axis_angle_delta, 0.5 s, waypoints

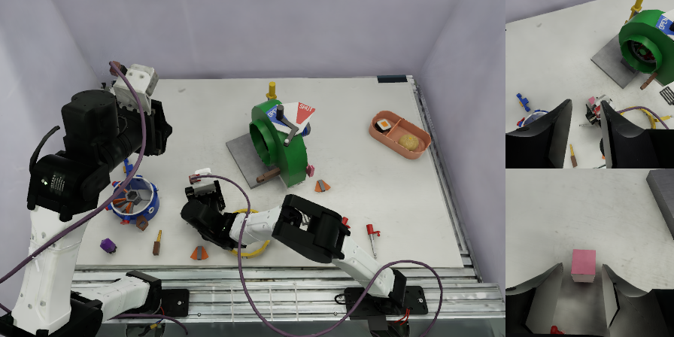R 317 177 27, 93 23 -28, 25 -97 3, 43. L 264 212 416, 86 -30 -41, -33 -95 0, 31. Camera -165 18 971, 51 2 -86, -1 -100 -2

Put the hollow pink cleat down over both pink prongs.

right position: 0.5 0.1 0.6; rotation: 0.90 -0.35 -0.27 1.8; gripper: 4.3
left rotation: -0.05 -0.78 0.63 0.1; gripper: 3.2
